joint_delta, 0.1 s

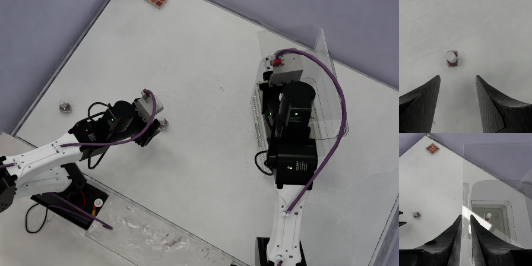R joints 27 101 143 -63 -11 -5, 370 -91 468, 75 56 -36, 61 -79 2, 10. L joints -26 54 28 -8 -1 -1, 263 179 106, 74 -34 -58, -42 -91 0, 48. Camera -108 -178 1449, 29 16 -94, 48 -88 0

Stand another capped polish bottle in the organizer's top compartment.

R500500500500500500494 L515470467509476488501
